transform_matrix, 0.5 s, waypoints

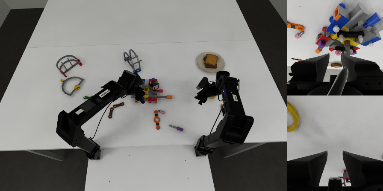R 293 -305 52, 27 42 -87, -77 64 7, 32. L 301 13 106, 33 -58 -75, 88 48 1, 26. Camera -170 9 908, 49 0 -87, -3 -100 -2
right matrix: -0.584 -0.765 0.271 0.293 -0.646 0.640 0.416 -0.305 -0.492 0.068 -0.868 0.052; gripper: 0.032
left matrix: -0.349 0.879 0.326 0.301 0.660 0.477 -0.580 0.013 -0.665 0.013 -0.747 0.106; gripper: 0.026

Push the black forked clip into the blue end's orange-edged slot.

right matrix: -0.917 -0.269 0.296 0.234 -0.242 0.962 0.125 -0.413 -0.318 0.043 -0.947 0.043
left matrix: -0.546 0.622 0.561 0.252 0.107 0.716 -0.690 -0.023 -0.831 -0.317 -0.458 0.141; gripper: 0.025
